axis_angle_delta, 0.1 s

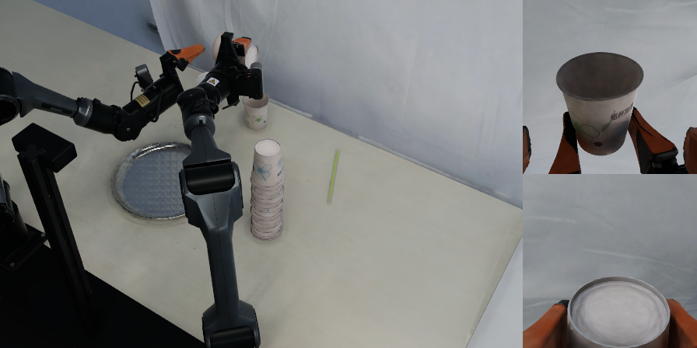R 497 -8 336, 99 12 -10, -9 -12 -99, 56. L 424 55 323, 93 -32 21, -18 11 98, 95. Camera -496 -666 1215, 59 36 -72, 53 -85 0

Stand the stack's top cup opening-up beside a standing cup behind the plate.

right position: -0.1 0.2 0.1; rotation: 0.43 0.12 0.90 0.5; gripper: 5.0
left position: 0.0 0.0 -0.1; rotation: 0.92 0.26 0.29 0.3; gripper: 9.6
